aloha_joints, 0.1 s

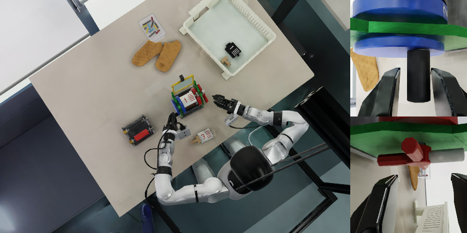R joints -16 -71 40 -33 -22 16 -8, 300 -94 100, 81 56 -17, 23 -2 97, 37. L joints -66 77 -79 -9 -8 -5 -1, 348 100 88, 65 -62 -45, -53 6 -85, 23. Camera 188 191 1474, 11 -7 -99, -55 -84 0
[-1.143, 1.350, -1.376, -0.159, -0.147, -0.094, -0.024, 0.28, -0.287, -1.234, 0.706, -0.584, -0.390, 0.275, -0.145, 0.45]

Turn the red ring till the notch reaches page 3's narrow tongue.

[-1.144, 1.350, -1.375, -0.162, -0.146, -0.091, -0.024, 0.28, -0.294, -1.227, 0.716, -0.579, -0.398, 0.274, -0.144, 0.46]
